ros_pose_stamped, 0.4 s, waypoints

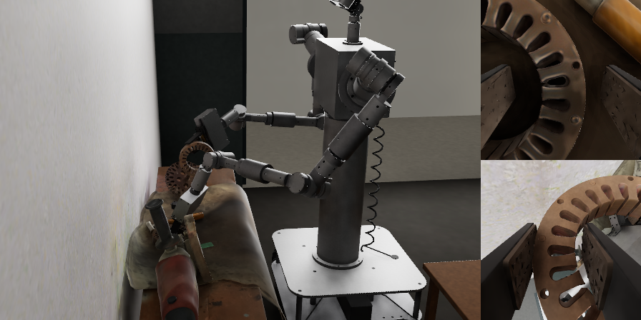R 493 -90 260, 66 71 -25, -35 -1 -94, 31. L 551 63 17, 39 -19 -90, -42 -91 1, 62. Camera 508 1774 888, -10 -93 -34, -99 10 0
right_pose: {position: {x: 0.4927, y: -0.0897, z: 0.2605}, orientation: {x: -0.695, y: 0.379, z: -0.151, w: 0.592}}
right_gripper: {position: 0.0308}
left_pose: {position: {x: 0.5511, y: 0.0631, z: 0.0168}, orientation: {x: 0.952, y: -0.212, z: 0.214, w: 0.050}}
left_gripper: {position: 0.0615}

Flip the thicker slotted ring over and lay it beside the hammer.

right_pose: {position: {x: 0.4935, y: -0.0902, z: 0.2627}, orientation: {x: -0.692, y: 0.378, z: -0.152, w: 0.596}}
right_gripper: {position: 0.0000}
left_pose: {position: {x: 0.5508, y: 0.0628, z: 0.0162}, orientation: {x: 0.952, y: -0.212, z: 0.214, w: 0.050}}
left_gripper: {position: 0.0180}
